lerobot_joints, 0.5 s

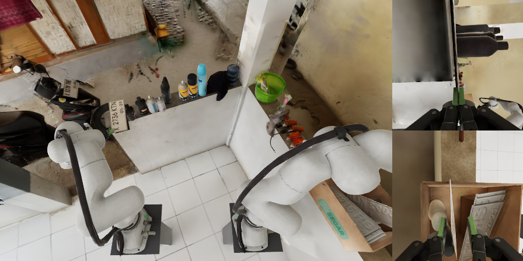R joints -41 24 -51 -103 -2 113 68, -38 -906 230, -36 9 -93, -37 90 23, 36. L joints 28 72 27 -83 -90 62 68, 534 515 4, 41 -91 0, -2 0 100, 4. Camera -138 -30 1186, 49 0 -87, -2 -100 -1
{"right_j1.pos": -40.9, "right_j2.pos": 24.3, "right_j3.pos": -51.4, "right_j4.pos": -102.9, "right_j5.pos": -2.5, "right_j6.pos": 113.1, "right_j7.pos": 67.9, "right_grip.pos": 40, "left_j1.pos": 27.8, "left_j2.pos": 71.5, "left_j3.pos": 26.8, "left_j4.pos": -83.0, "left_j5.pos": -90.0, "left_j6.pos": 61.8, "left_j7.pos": 68.0, "left_grip.pos": 4}

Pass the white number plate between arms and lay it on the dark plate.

{"right_j1.pos": -41.6, "right_j2.pos": 23.7, "right_j3.pos": -50.8, "right_j4.pos": -103.8, "right_j5.pos": -0.9, "right_j6.pos": 114.9, "right_j7.pos": 66.3, "right_grip.pos": 40, "left_j1.pos": 27.8, "left_j2.pos": 71.2, "left_j3.pos": 26.9, "left_j4.pos": -83.5, "left_j5.pos": -89.8, "left_j6.pos": 61.6, "left_j7.pos": 67.9, "left_grip.pos": 0}
